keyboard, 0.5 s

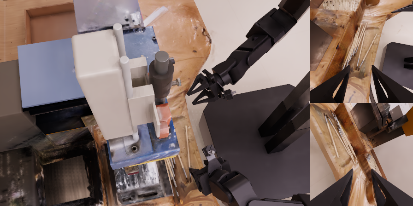R 131 928 470, -82 23 -52, -45 -82 34, 44. L 136 922 225, -43 74 52, 85 14 50, 53. Camera 1019, 0 90 44, 100 0 0

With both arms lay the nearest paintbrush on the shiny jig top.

R> d6 f12 s58 i14 q10 j8 x7 L> a13 f16 w9 k6 e23 l8 x12
